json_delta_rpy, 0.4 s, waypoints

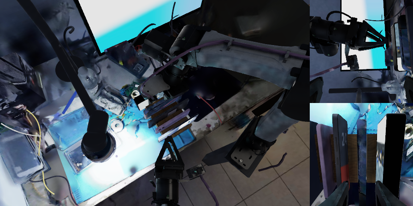R 330 -203 145, 6 24 -97, 95 -30 -1, 29. L 213 -75 203, 62 -78 -3, -1 2 -100, 89. Camera 184 12 762, 23 -26 -94, -75 -66 0

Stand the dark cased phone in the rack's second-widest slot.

{"done": true}
